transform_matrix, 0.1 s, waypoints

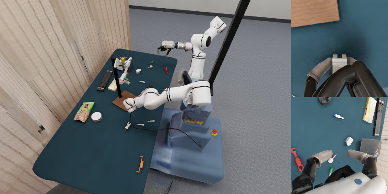R 283 -375 238, 49 30 -82, 84 9 53, 29, tips 14 94 121, 4 122 151, -8 77 94, -25 82 78, -43 76 77. L 330 -15 30, -2 1 -100, -47 -88 0, 23, tips 18 95 116, 44 116 141, 34 76 79, 51 74 70, 61 81 51. Camera 133 785 1053, 15 -63 -76, -97 -24 0
right matrix: -0.232 0.843 0.486 0.283 0.950 0.088 0.301 -0.375 0.211 0.531 -0.821 0.238; gripper: 0.029; thumb: 0.014 0.094 0.121; index: 0.004 0.122 0.151; middle: -0.008 0.077 0.094; ring: -0.025 0.082 0.078; little: -0.043 0.076 0.077
left matrix: 0.880 -0.474 -0.025 0.330 -0.474 -0.881 0.014 -0.015 -0.028 0.000 -1.000 0.030; gripper: 0.023; thumb: 0.018 0.095 0.116; index: 0.044 0.116 0.141; middle: 0.034 0.076 0.079; ring: 0.051 0.074 0.070; little: 0.061 0.081 0.051

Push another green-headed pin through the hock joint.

right matrix: -0.230 0.843 0.486 0.283 0.950 0.086 0.300 -0.375 0.211 0.531 -0.821 0.238; gripper: 0.037; thumb: 0.014 0.094 0.120; index: 0.004 0.121 0.150
left matrix: 0.880 -0.474 -0.022 0.331 -0.473 -0.881 0.009 -0.015 -0.024 0.002 -1.000 0.057; gripper: 0.000
